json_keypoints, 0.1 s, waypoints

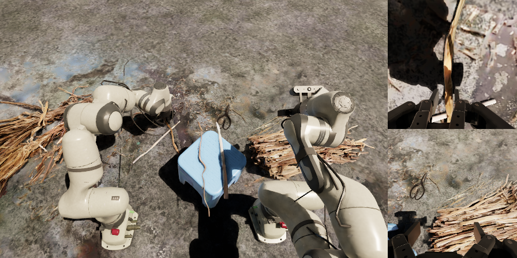R 348 -449 409, 49 -2 -87, -2 -100 1, 88. L 567 157 26, -1 0 -100, 45 -89 0, 30. Camera -192 13 1213, 51 -2 -86, -4 -100 1
{"right": {"points": [288.3, -446.6, 513.5, 348.7, -395.4, 408.4, 346.3, -503.4, 409.9]}, "left": {"points": [568.0, 156.9, 145.5, 578.4, 134.9, 25.4, 555.8, 179.2, 25.6]}}

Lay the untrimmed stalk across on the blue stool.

{"left": {"points": [569.6, 155.8, 137.1, 573.4, 147.4, 17.1, 564.3, 165.2, 17.2]}}
